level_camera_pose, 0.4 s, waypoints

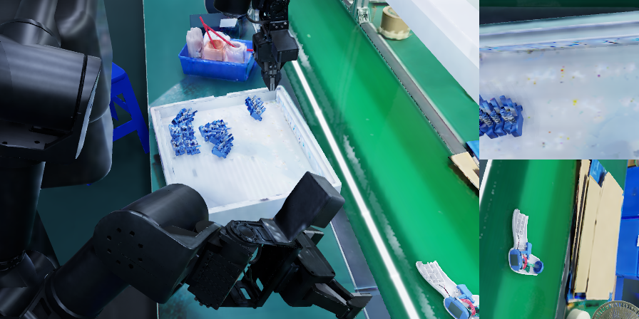R 141 574 410, 77 54 35, 42 -1 -91, 107. L 68 663 1006, 0 100 -1, -98 0 -19, 0. Camera 780, -1 67 74, 100 1 0
R535644353577554535542499409107 L517666502500600499402500481000

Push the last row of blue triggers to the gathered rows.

L517672502500600499402500481000
